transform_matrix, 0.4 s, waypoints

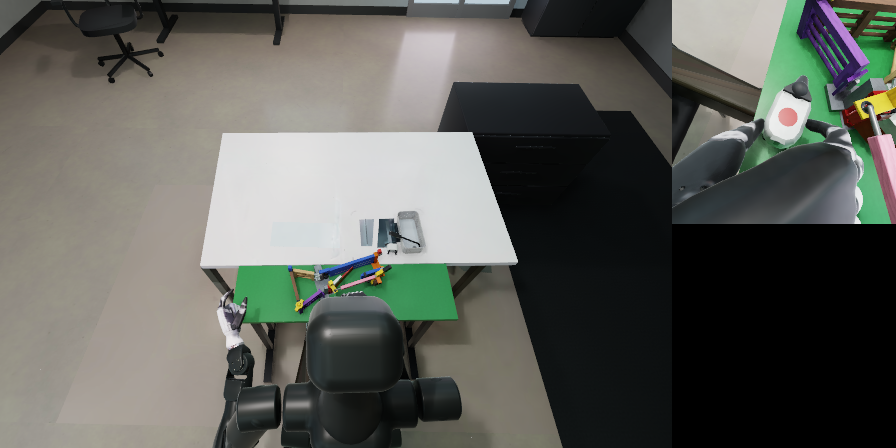R 343 -5 39, 0 66 -75, 97 17 15, 37, tips 2 86 168, 2 142 186, -10 96 122, -27 101 119, -48 106 117. L 360 342 168, 77 -49 41, 55 83 -3, 50, tips -5 92 166, -4 159 173, 7 110 114, 24 113 115, 42 111 114. Camera -88 40 1249, 56 -3 -83, -4 -100 1
right matrix: -0.230 0.973 0.004 0.343 0.731 0.171 0.661 -0.005 0.642 0.155 -0.751 0.039; gripper: 0.037; thumb: 0.002 0.086 0.168; index: 0.002 0.142 0.186; middle: -0.010 0.096 0.122; ring: -0.027 0.101 0.119; little: -0.048 0.106 0.117
left matrix: 0.326 0.551 0.768 0.360 -0.247 0.834 -0.493 0.342 -0.912 -0.029 0.408 0.168; gripper: 0.050; thumb: -0.005 0.092 0.166; index: -0.004 0.159 0.173; middle: 0.007 0.110 0.114; ring: 0.024 0.113 0.115; little: 0.042 0.111 0.114

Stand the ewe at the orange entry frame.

right matrix: -0.230 0.973 0.004 0.343 0.731 0.171 0.661 -0.003 0.642 0.155 -0.751 0.045; gripper: 0.000
left matrix: 0.326 0.551 0.768 0.360 -0.247 0.834 -0.493 0.342 -0.913 -0.029 0.408 0.168; gripper: 0.057; index: -0.004 0.158 0.173
